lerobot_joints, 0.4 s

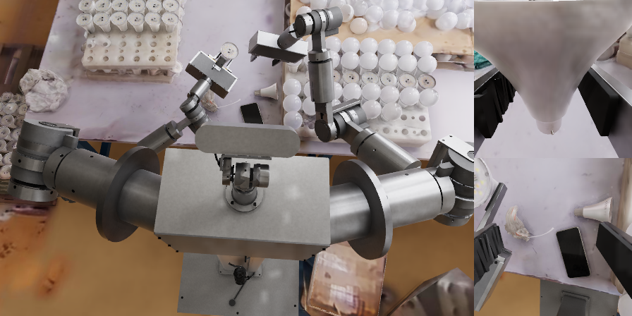R joints 151 -106 -90 -71 -6 114 25, 519 -37 283, 25 31 -92, 4 -95 -31, 73. L joints 67 94 -49 -86 36 55 -24, 582 97 209, 88 -34 -33, -45 -83 -33, 43. Camera -249 4 1370, 35 2 -94, 6 -100 0
{"right_j1.pos": 151.1, "right_j2.pos": -105.7, "right_j3.pos": -90.0, "right_j4.pos": -70.8, "right_j5.pos": -6.2, "right_j6.pos": 114.2, "right_j7.pos": 25.4, "right_grip.pos": 76, "left_j1.pos": 67.2, "left_j2.pos": 93.5, "left_j3.pos": -48.9, "left_j4.pos": -85.7, "left_j5.pos": 36.5, "left_j6.pos": 55.1, "left_j7.pos": -24.1, "left_grip.pos": 45}

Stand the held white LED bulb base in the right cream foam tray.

{"right_j1.pos": 152.7, "right_j2.pos": -105.1, "right_j3.pos": -93.1, "right_j4.pos": -68.3, "right_j5.pos": -2.9, "right_j6.pos": 113.4, "right_j7.pos": 28.9, "right_grip.pos": 75, "left_j1.pos": 63.9, "left_j2.pos": 92.8, "left_j3.pos": -41.1, "left_j4.pos": -86.1, "left_j5.pos": 24.6, "left_j6.pos": 53.2, "left_j7.pos": -14.1, "left_grip.pos": 0}
